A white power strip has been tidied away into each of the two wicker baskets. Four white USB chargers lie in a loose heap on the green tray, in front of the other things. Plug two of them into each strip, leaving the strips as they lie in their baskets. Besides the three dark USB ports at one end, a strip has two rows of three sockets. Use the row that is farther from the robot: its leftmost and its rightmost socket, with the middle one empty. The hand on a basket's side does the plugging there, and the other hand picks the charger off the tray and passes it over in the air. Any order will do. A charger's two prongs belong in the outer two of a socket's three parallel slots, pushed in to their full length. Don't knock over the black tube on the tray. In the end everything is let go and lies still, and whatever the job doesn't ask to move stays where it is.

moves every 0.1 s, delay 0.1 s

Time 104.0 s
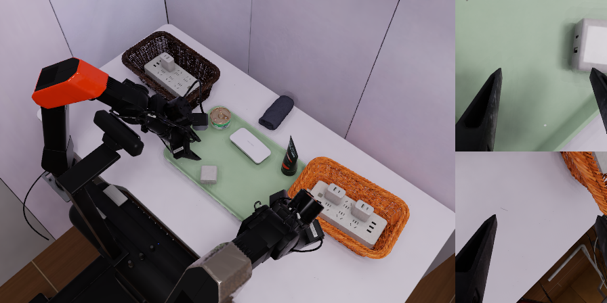C557 R551744350547583529583447519070 L482764425559581503505500400062

R503496497500501498500 L494506483500504499500
R502496497499502498500 L494506486500503499500
R502497498 L495504488500503499500
R501498499500501499500 L496503490
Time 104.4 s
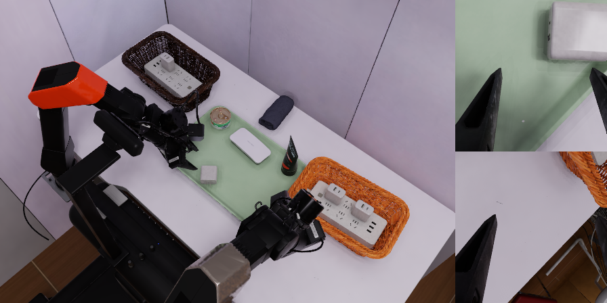C557 R552743349549583527582445518070 L480766419560580501501500400062

R501498499 L497502492500502499500
R501498499500500499500 L497502492
R501498499500501499500 L497502492500502499500
R501497499 L497502492500503499500
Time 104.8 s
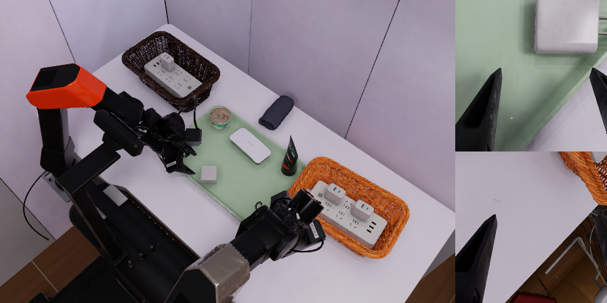C557 R552742348551582526581444518070 L479768416560580499498500400062

R501498499500500499500 L498502494
R501498500 L499501497
L500499498
hold
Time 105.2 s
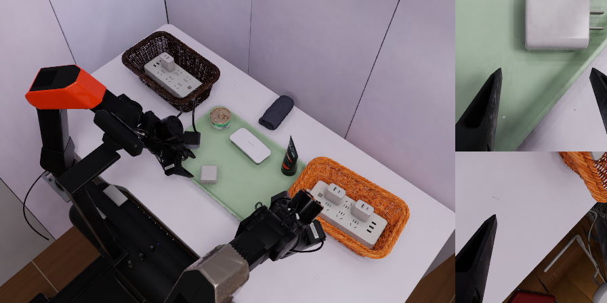C557 R552742348551582526581444518070 L478768415560580499497500400062

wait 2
L502501498
L504503497
L506505497
L506506497
L506506497
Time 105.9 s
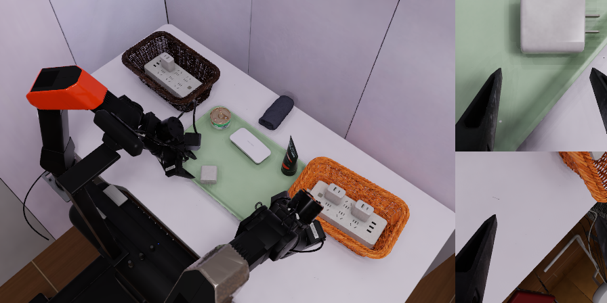C557 R552742348551582526581444518070 L479769414561579498496500400062

L507505497
L507504498
L506505499
L506506499
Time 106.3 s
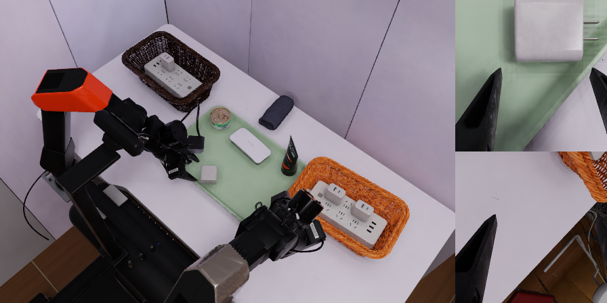C557 R552742348551582526581444518070 L481771413561579498496500400062

L506507500
L506507500
L506507500
L507507500
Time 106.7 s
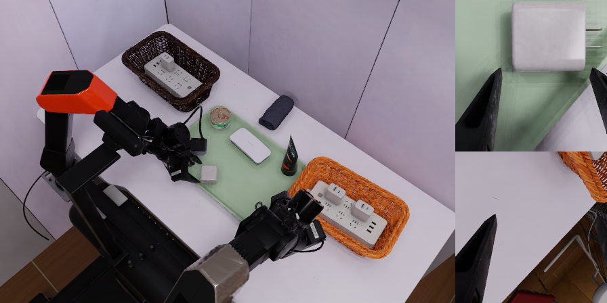C557 R552742348551582526581444518070 L483773412561579498496500400062

L506506500
L504505501
L501504501
L500503501500500501460
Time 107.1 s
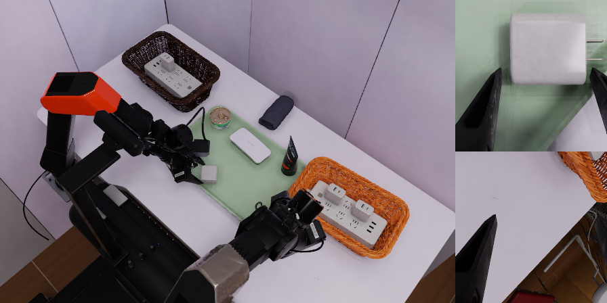C557 R552742348551582526581444518070 L485774412562579498496500400062

L500503501500500501460
L500502501500500501460
L500502501500500501460
L500502500500500500460
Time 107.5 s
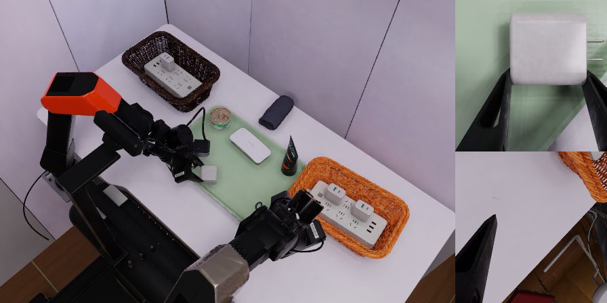C557 R552742348551582526581444518070 L485774412561579498496500400048

L500502500
hold
hold
hold
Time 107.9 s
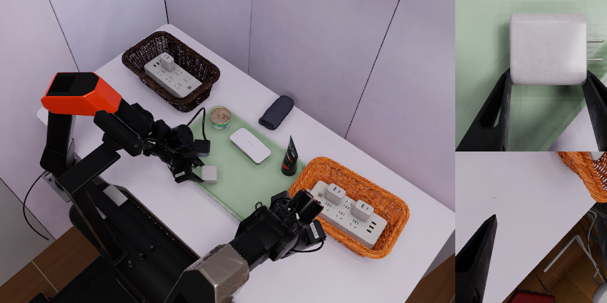C557 R552742348551582526581444518070 L485774412562579498496500400048

L509500497
L518498493
L527499486500497501490
L531499480500494500490
L525499481500496500490
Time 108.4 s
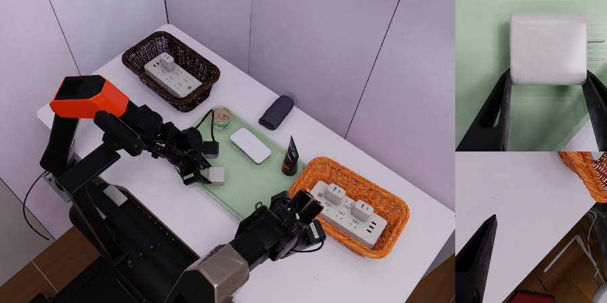C557 R552742348551582526581444518070 L494774409561579501502500400048

L523499479500495500490
L526498476500492499490
L521499477500495499490
L520498477500495499490
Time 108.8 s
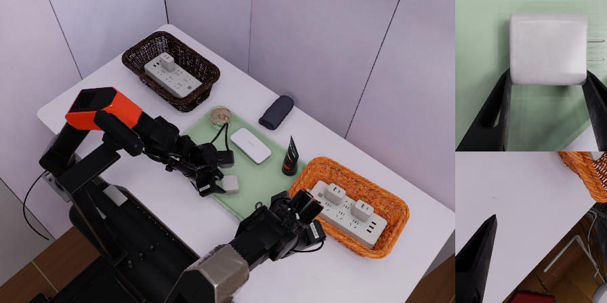C557 R552742348551582526581444518070 L501774402560580506510500400048

L523498477500492500490
L525498474500493499490
L524498475500494498490
L520499480500495499490
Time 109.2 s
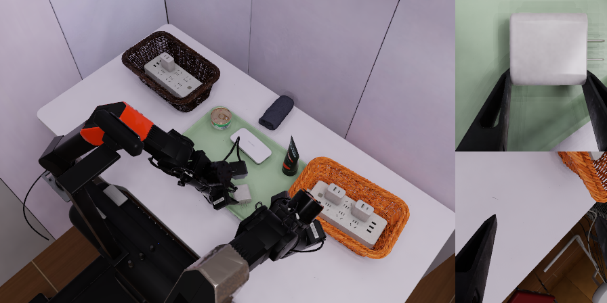C557 R552742348551582526581444518070 L509774394559580513521501402048

L517499482500495499490
L513498486500496499490
L510498489500498499490
L506498494
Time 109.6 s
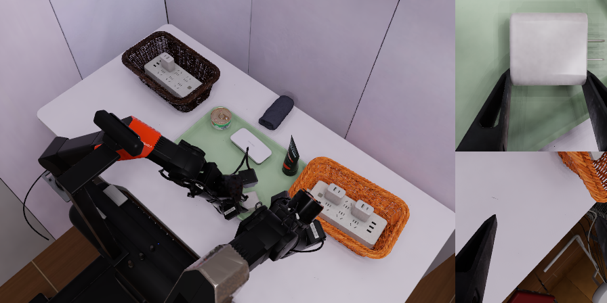C557 R552742348551582526581444518070 L515774388558580517527501404048

L503499497
L501498498500499499516
L500498498500499499516
L500498499500500499512
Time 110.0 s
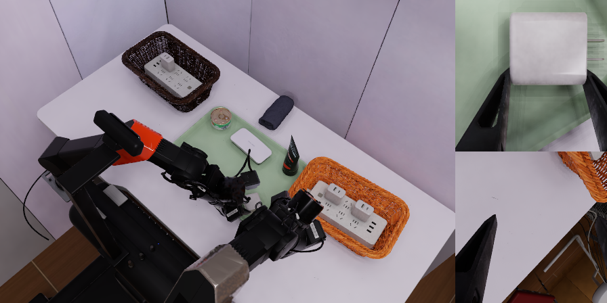C557 R552742348551582526581444518070 L516775387558580518528501404061

L500496499
L500496499
L500497499
L500498499
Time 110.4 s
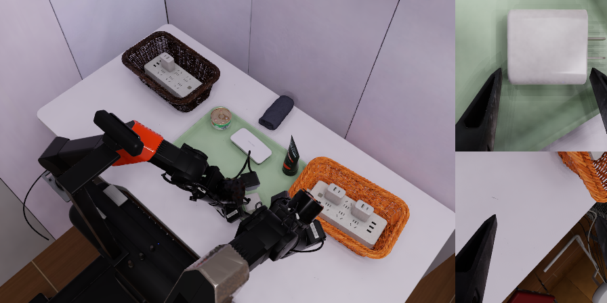C557 R552742348551582526581444518070 L516775387558580518528501404062

L501498500
hold
R498503503501499502492 L495488499
R495506506502498504492 L490477498
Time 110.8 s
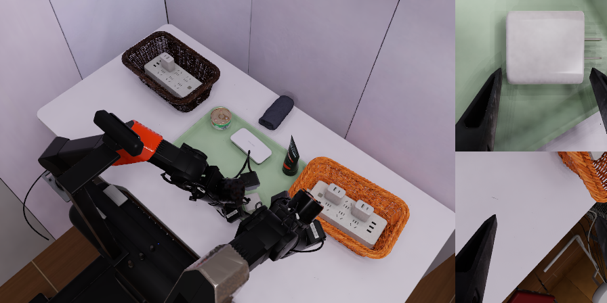C557 R552742348551582526581444518068 L515775387558580518528501404062

R492510509503496506495 L492470497492496499500
R491512509504496507500 L496470499486493498500
R489515510504495508500 L500480503484492498500
R487516511504495509500 L503488507483491499500
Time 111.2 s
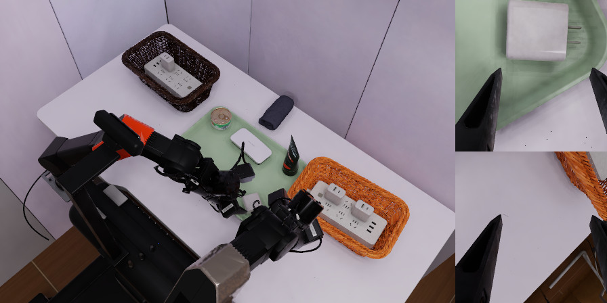C557 R549744352544583534583448519063 L512765385558581511534489406062

R486516511504495510500 L504491509483490500500
R486516511505495510500 L504492509483490500500
R486515510505495510500 L503491508483491500500
R485514509505495510500 L503489508483491500500
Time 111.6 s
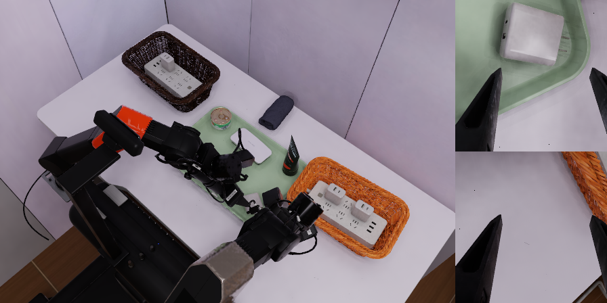C557 R544748357531584544588457521062 L513762387557582498546467418062

R485513509505495510500 L503488508483490500500
R485513509505495510500 L503488508483490501500
R486513510505495510500 L502488509483491501500
R487514510505495510500 L502487509483491501500
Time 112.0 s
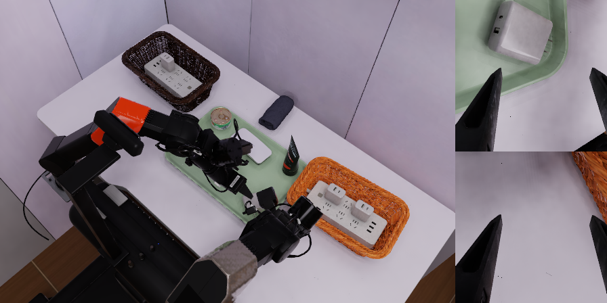C557 R537752362514582555591467525062 L514758388557581484558447438062

R489514510505496510500 L502486509483491502500
R490515511504496510500 L501485509483491502500
R491516512505497510500 L501485509483491502500
R492518513505497511500 L501483509483492502500
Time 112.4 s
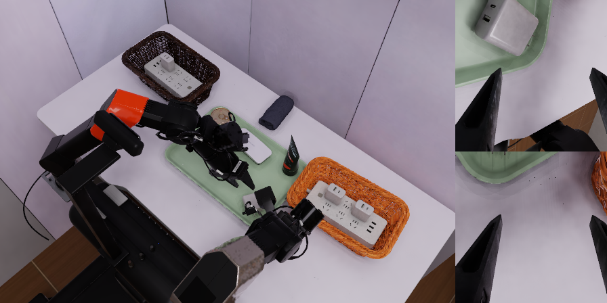C557 R533756368501577563593476528062 L515752390557577471567436461062

R492520513504497512500 L500483510483492503500
R492520513504497512500 L500484510483492503500
R492520512504497512500 L499483510483492503500
R491519510505498512500 L498481510483493503500
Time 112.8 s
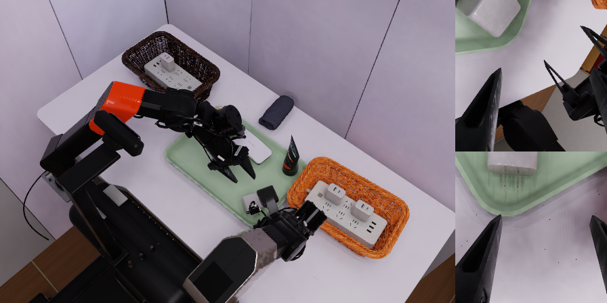C557 R531761374487571570594486531062 L514746393557571458573433486062

R490519509505498512500 L498481511483493504500
R490519508504497511500 L498481512483493504500
R491516506503498510500 L498482511484494504500
R492513503502498509500 L498484509487495503500
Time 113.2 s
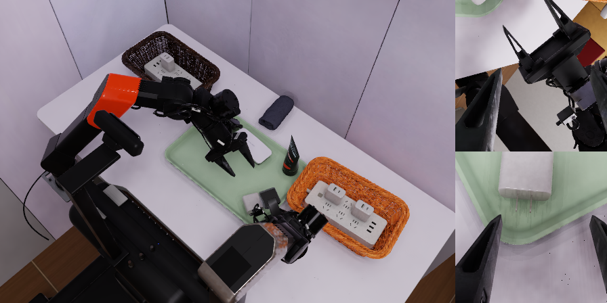C557 R528766378476562575594496534062 L513739395556563447578438509062

R493511501501498507500 L498487508490496502500
R495508501500499505500 L498492506494498501500
R496507500500500505500 L498494505495498501500
R495506500501499505500 L499493504494498502500
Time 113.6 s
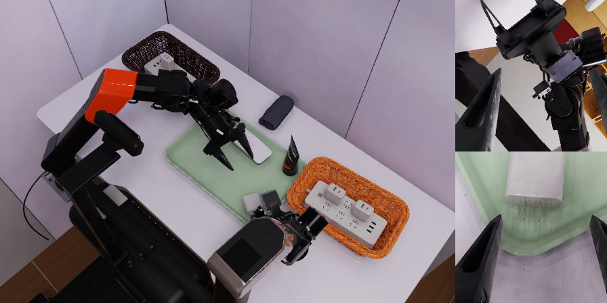C557 R526768379471559576594500535062 L512736397557559443579441518062

R494507500501499505500 L498493505494498502500
R495507500501499504500 L499493506494498502500
R495506500501499505500 L498492506494498502500
R496505500500500504500 L499495505496499501500
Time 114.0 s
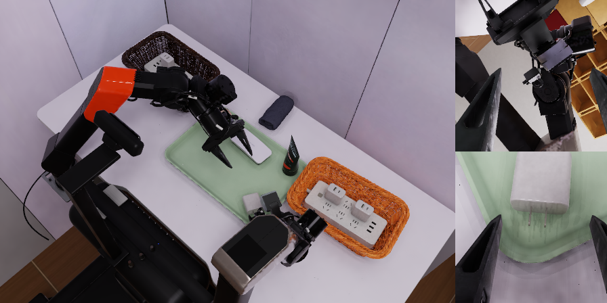C557 R524769380467554577593504537062 L512733398556556439581446525062

R498504499 L500497504
R498503498 L500499502
R498503498
R498503498 L500499502
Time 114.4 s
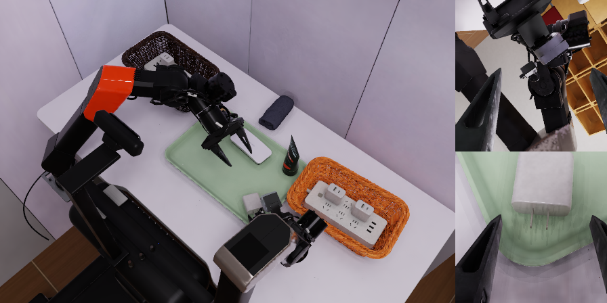C557 R524770380467554577593505537062 L511732398556555438580446526062

R498502498 L501499502
R499502499
hold
hold
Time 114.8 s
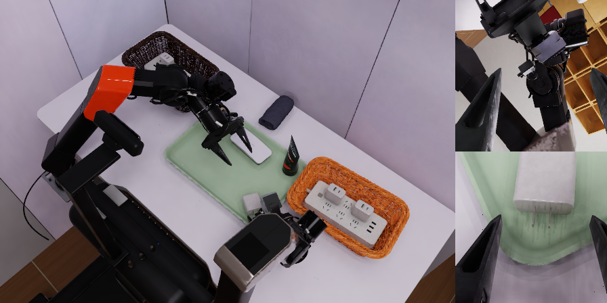C557 R524770380466554577593506537062 L512732399556555438580446526062

hold
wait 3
R499502503
R497505507
R495508510
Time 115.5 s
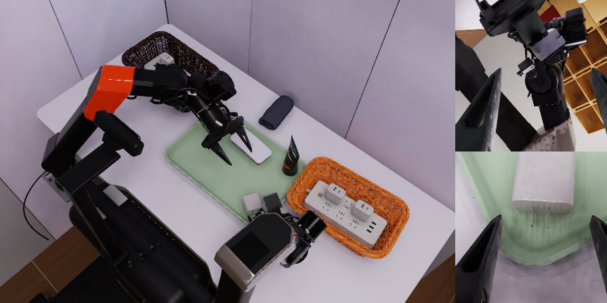C557 R524771381467554578593506536062 L512732399557555438580446526062

R494509511
R494509511
R494509511500500500500
R494508509
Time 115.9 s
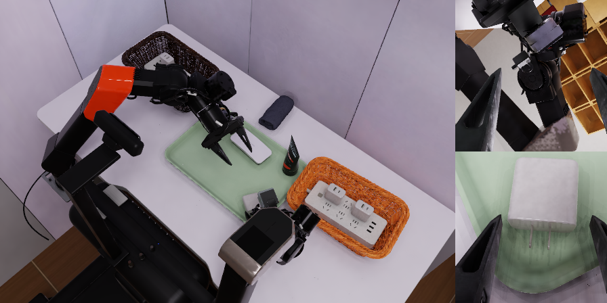C557 R522773385467553578593506536062 L512732399557555438580446526062

R495507506
R497504503
R498502501
R499501501499500500460
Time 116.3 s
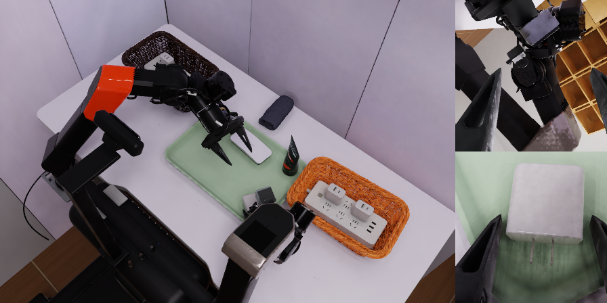C557 R521776387467553578593506536062 L512732399557555438580446526062

R499500501499500500460
R499500501500500499460
R499500501500500500460
R499500500500500500460
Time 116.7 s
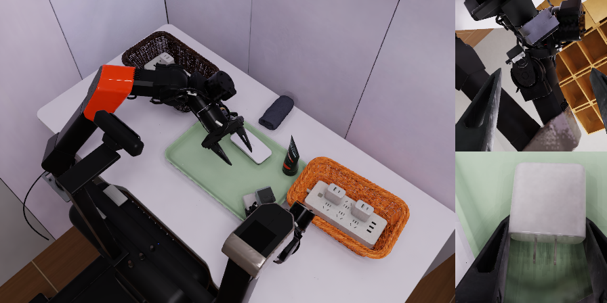C557 R521776387467554578593506535048 L512732399557555438580446526062

R500493500 L500503499498500502500
R500486500 L500507499496500504500
R500479500 L500511500495500506500
R502472503503500498490 L500515500493501508500
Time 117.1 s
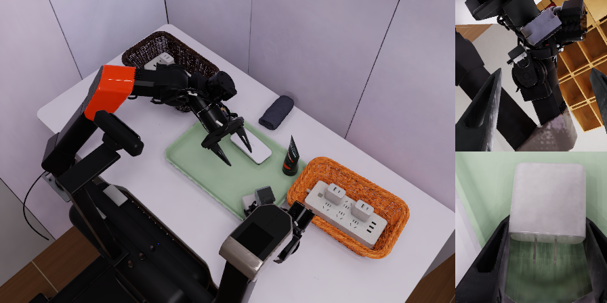C557 R520774386466556576593509535048 L511732398555554436582450528062

R501467504505498496490 L501517500492501509500
R500464504507497494490 L502518501492500510500
R499464504510496492490 L501516501493500509500
R498468503511495492490 L501513500494500507500
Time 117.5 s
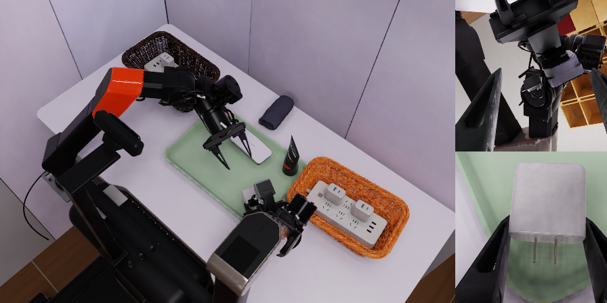C557 R520764386466554577593504538048 L511738398548552429588464532062

R497474502510496494490 L501510500495500505500
R499481502507497495490 L500507500497500503500
R499484501506498495490 L500506501497500503500
R499485501505498496490 L500505500497500503500
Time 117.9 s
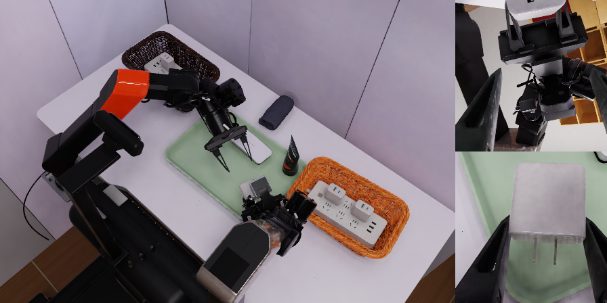C557 R519757387466549581591494542048 L511740398544551426590472534062

R498486501505498497490 L501506501498500503500
R499487502505498497490 L500506500498500503500
R499487501505498497490 L500505500498500503500
R499487501505498496490 L500504500
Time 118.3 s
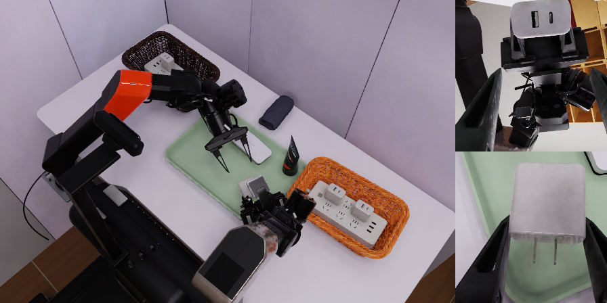C557 R518753386466546582589489544048 L511742398542550424591477535062

R499488501505498497490 L501505500498500502500
R500491501503499498490 L500503500
R501494501 L500503501
R501495501
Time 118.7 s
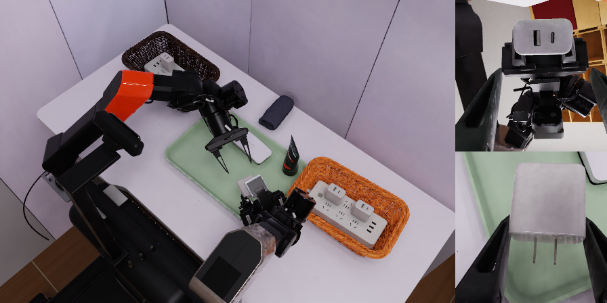C557 R518751386465544582588486545048 L511743398541549423591479535062

R501496501
R501496502
R501497501
R500498501
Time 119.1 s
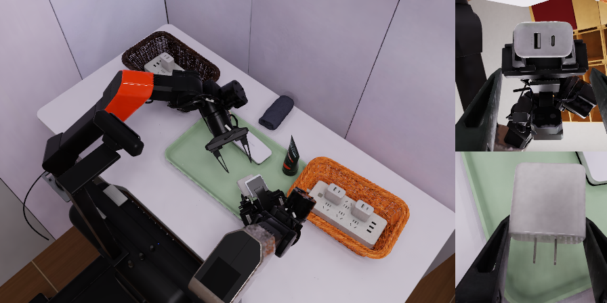C557 R518750387465544583588485545048 L511743398541549423591479536062

hold
hold
hold
hold
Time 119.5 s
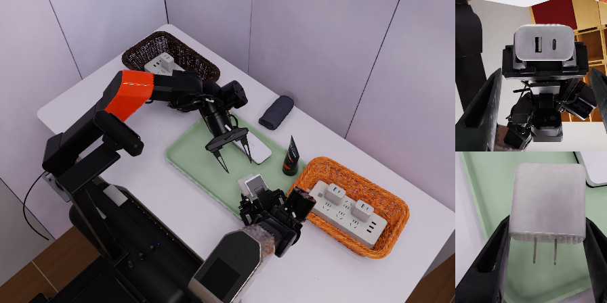C557 R518750387466544583588484545048 L511743398541549423591479536062

L503502495500499500500
L505504491499498500500
L506507486
L505508483499500501500
L505507485
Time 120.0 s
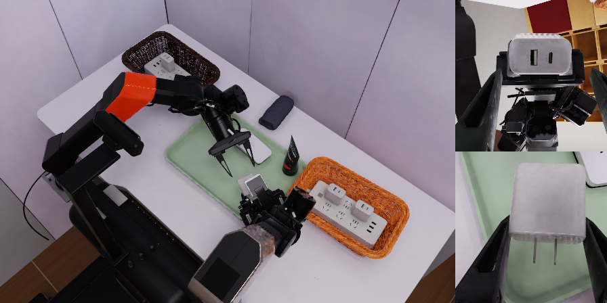C557 R518750387466544583588484545048 L513745395543547423590480538062

L505507489
L504507490
L504506491
L503504491
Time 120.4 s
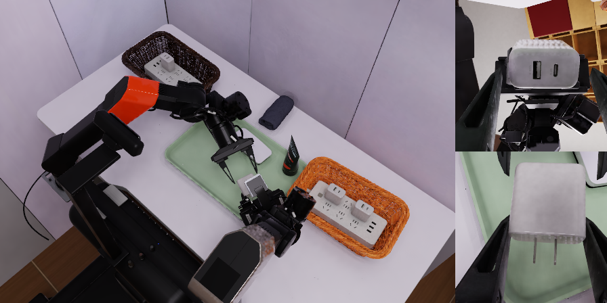C557 R518750387466544583588484545048 L515747392543548423590481538062

L503504492
L504504491
L503503493
L501501495
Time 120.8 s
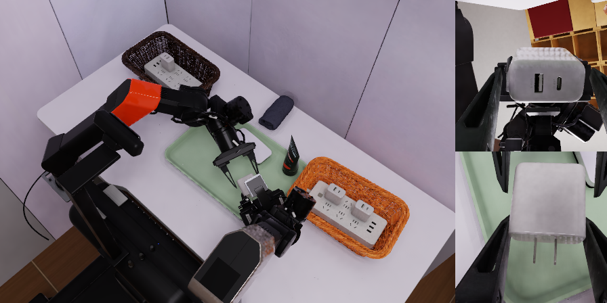C557 R518750387466544583588484545048 L516748390543548423590481538062

L501500498
L501499498500499500460
L500499498500499500460
L500499498501500499460
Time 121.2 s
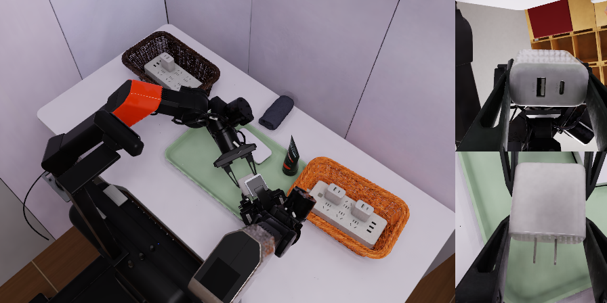C557 R518750387466544583588484544048 L516749390543548423590481539048

L501500498501500499460
L500500498500500500460
L500500498500500500460
hold
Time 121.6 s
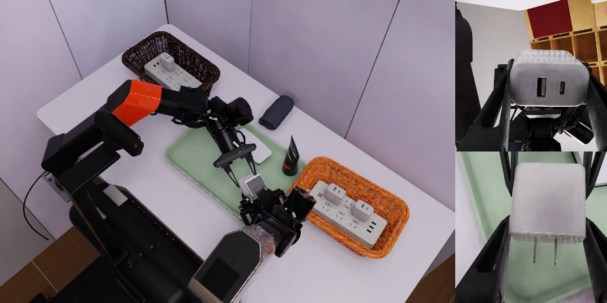C557 R518750387466544583588483545048 L516749390543548423590481539048

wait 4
R500500500500500500518
R500500500500500500518
R500500500500500500514
L499500502
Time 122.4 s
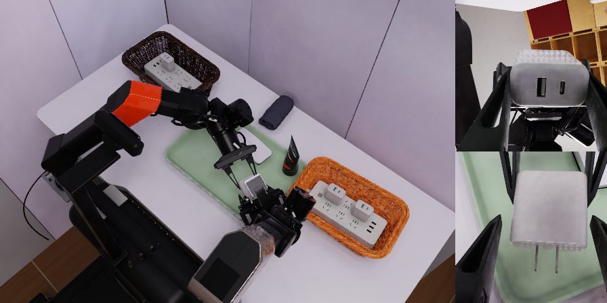C557 R518750387465543583588484545064 L517749388543548424590480539048

L499500503
L499499502
L500499502
R503497494 L495494512501500500490
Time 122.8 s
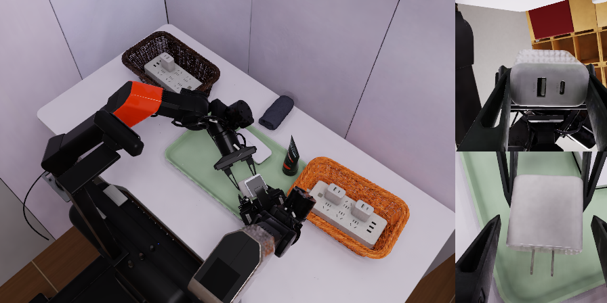C557 R518750387465543583588484545064 L516749388543548423590481538048

R506495488 L491488522501500499490
R510493486499502499500 L492482532505498495490
R511494487497503499500 L494480536508498492490
R509495490497502499500 L495483528507498493490
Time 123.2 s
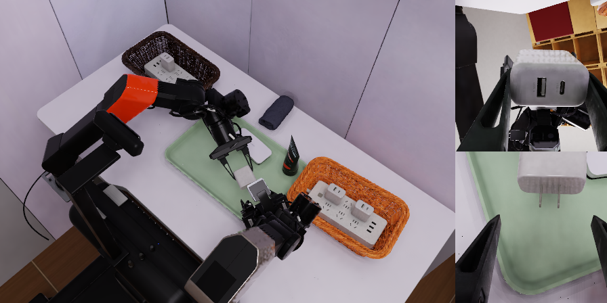C557 R520749382466546582588485545064 L513746397544550425590477537048

R507498494498502499500 L498486530510498492490
R505500497498502499500 L498489534514499489490
R503500499 L499491524509498493490
R504500499498501498500 L498490525510498493490
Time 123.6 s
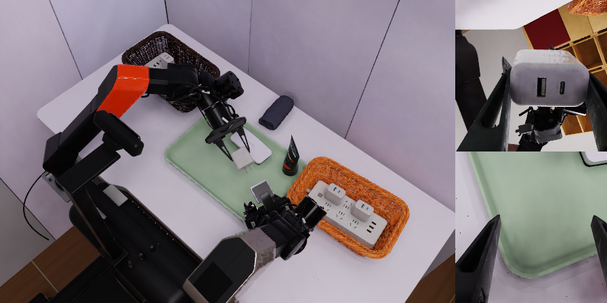C557 R521748380468549581589486543064 L512742410552555435585461535048

R504501499497502498500 L496490530514500491490
R503500500 L497491521509499494490
R503500499499501499500 L497490526510498494490
R503501498498501499500 L494490530515500493490
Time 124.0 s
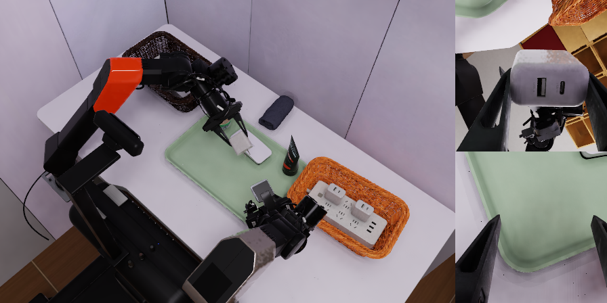C557 R522749379470552580590486542064 L511740418556559442582450528048

R503500499 L496491522510499495490
R503501499498501499500 L495489525511499495490
R504502498497502499500 L492490530516500494490
R503501499 L494491522511500495490
